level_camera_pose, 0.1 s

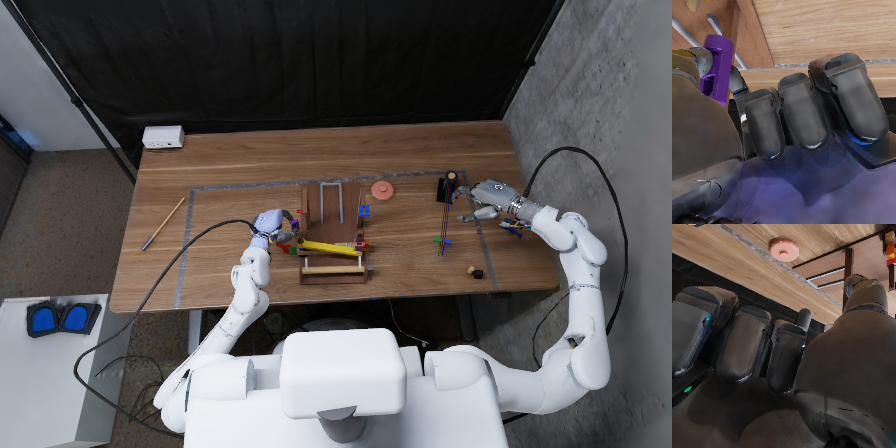R 360 1030 621, -38 91 15, 24 26 -94, 43, tips -65 -140 237, -61 -192 237, -27 -148 136, -6 -149 133, 15 -156 127. L -124 1146 623, 44 87 23, -47 0 89, 13, tips -50 161 226, -50 182 227, -23 156 128, -5 159 123, 14 165 116. Camera 1304, 0 87 48, 100 0 0
R590758405462591515524526406043t500500500i500500500m500500500r500500500l500500500 L469787406544587523453500589013t500500500i500500500m500500500r500500500l500500500

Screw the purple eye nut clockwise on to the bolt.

R590758405462591515524526406045 L471787403544587523453500588000
